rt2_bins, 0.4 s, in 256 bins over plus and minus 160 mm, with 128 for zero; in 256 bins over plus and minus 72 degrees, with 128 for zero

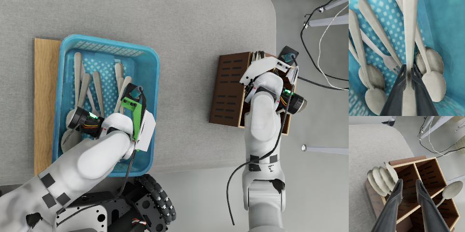R 379 -356 175, 48 -70 -52, -50 -71 49, 19. L 273 -11 72, 22 -27 -94, -42 -89 16, 7. Camera 312 193 716, -5 -47 -88, -1 -88 48

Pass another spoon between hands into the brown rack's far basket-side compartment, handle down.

0 113 150 151 128 128 128 130 128 128 138 128 128 128 255
